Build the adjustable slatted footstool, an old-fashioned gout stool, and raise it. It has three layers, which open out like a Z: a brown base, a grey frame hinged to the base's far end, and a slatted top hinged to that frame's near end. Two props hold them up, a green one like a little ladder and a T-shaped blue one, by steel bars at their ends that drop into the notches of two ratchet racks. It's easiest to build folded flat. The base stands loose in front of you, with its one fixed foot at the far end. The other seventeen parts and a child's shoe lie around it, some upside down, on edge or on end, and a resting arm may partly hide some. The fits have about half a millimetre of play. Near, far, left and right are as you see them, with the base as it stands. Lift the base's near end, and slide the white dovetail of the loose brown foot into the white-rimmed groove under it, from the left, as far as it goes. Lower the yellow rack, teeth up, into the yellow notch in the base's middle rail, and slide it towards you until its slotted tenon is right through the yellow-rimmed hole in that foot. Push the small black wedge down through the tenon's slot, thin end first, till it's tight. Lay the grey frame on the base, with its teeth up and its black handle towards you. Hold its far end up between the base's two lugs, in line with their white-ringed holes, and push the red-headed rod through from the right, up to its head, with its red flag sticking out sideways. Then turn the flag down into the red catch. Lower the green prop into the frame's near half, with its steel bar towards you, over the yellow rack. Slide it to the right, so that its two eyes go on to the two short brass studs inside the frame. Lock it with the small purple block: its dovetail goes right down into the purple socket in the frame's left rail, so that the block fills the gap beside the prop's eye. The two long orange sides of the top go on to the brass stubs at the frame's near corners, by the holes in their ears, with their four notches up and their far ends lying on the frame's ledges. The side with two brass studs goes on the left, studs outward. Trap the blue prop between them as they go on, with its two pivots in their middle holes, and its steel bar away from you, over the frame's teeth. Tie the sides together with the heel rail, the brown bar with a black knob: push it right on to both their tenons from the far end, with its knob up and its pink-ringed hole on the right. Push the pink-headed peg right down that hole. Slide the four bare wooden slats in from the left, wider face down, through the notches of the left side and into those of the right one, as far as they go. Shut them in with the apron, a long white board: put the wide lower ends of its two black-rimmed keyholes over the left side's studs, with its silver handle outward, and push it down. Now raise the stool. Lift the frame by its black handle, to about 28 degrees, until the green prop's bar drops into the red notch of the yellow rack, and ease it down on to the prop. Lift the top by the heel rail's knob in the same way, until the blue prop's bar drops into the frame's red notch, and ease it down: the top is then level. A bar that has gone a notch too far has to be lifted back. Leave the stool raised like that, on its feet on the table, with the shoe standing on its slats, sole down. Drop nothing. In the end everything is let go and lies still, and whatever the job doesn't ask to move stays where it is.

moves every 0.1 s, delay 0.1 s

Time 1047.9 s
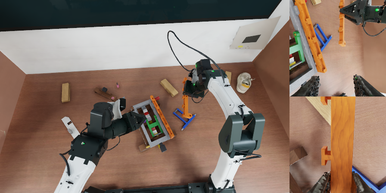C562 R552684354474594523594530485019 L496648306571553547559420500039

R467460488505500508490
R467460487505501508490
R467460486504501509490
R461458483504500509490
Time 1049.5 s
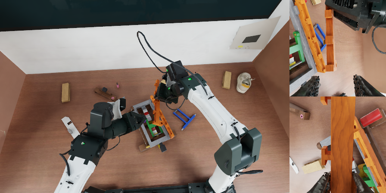C562 R512666338452585521586550489019 L496647306571553547559420500039

R479454495508501509490
R482454496508501508490
R485455497508501508490
R487456497508500507490
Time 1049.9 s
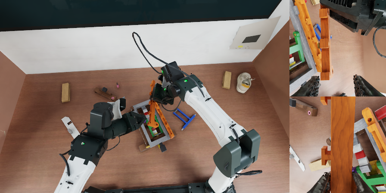C562 R507664336450584521584553489019 L496647306571552547559420500039

R489458497508500507490
R488457497508500507490
R488458497508500507490
R490458498508500507490
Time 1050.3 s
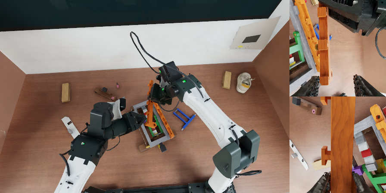C562 R504662335449583521583554489019 L496647306571552547559420500039

R492461498508500506490
R494462499508501506490
R495462499508501506490
R496462499508501506490
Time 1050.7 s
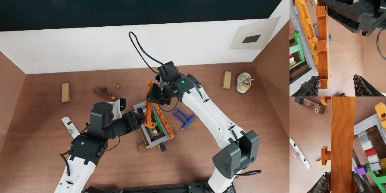C562 R503662335448583521583555489019 L496647306571552547559420500039

R497463499508500505490
R497467500507500505490
R498479500505500503490
R499494499
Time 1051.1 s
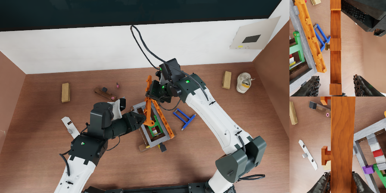C562 R503652335444578527580560493019 L496647306571552547559420500039

R499503500
R499504501
R500504501
R500504501
R500504501
R500504501
R500504501
R500504501
R500504500
R500504501
R500504500
R500504500
R500504500
R500504500
R500504500
R500504500
R500503500
R500503500
